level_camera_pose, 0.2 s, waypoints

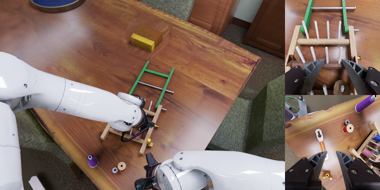R 25 730 176, -23 95 21, -37 -29 88, 25. L -10 769 421, 16 91 39, 93 0 -37, 46. Camera 804, 0 81 59, 100 0 0
R506683294477595521463471588025 L497692355516591539593500463046

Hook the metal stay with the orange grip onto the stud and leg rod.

R506684292491598518453480586026 L497692355515591540593500464046
